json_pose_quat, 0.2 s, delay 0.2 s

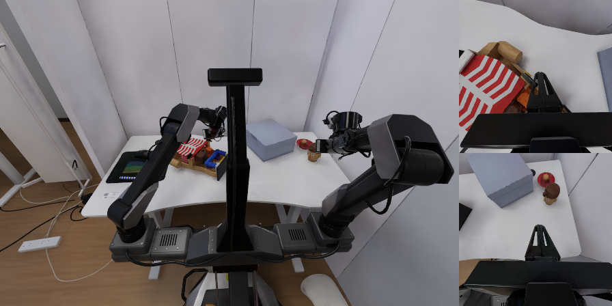R 247 -366 221, 76 -8 -64, -12 -99 -1, 0. L 519 92 103, 62 14 -77, 22 -97 0, 0. Camera -367 25 673, 79 -2 -61, -3 -100 0
{"right": {"position": [0.247, -0.366, 0.221], "rotation": [0.021, 0.905, -0.055, 0.421], "gripper": 0.000}, "left": {"position": [0.519, 0.092, 0.103], "rotation": [0.036, -0.936, -0.106, -0.334], "gripper": 0.000}}

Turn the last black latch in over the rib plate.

{"right": {"position": [0.247, -0.365, 0.221]}, "left": {"position": [0.502, 0.097, 0.106], "rotation": [0.034, -0.935, -0.109, -0.336]}}
